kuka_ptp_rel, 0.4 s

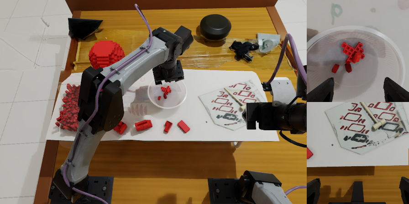R joints -6 53 60 -73 -3 -6, 195 -289 221, 41 1 -91, 0 -100 -1, 89. L joints -39 138 128 -72 -2 -50, 395 -32 96, 13 -5 -99, 19 -98 8, 55. Camera -1 0 700, 44 4 -89, 2 -100 -4

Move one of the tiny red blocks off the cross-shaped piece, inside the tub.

R: GRIP(88.9)
L: PTP_REL {A1 0.37, A2 3.49, A3 -4.35, A4 7.38, A5 -0.19, A6 4.18}
L: GRIP(34.1)
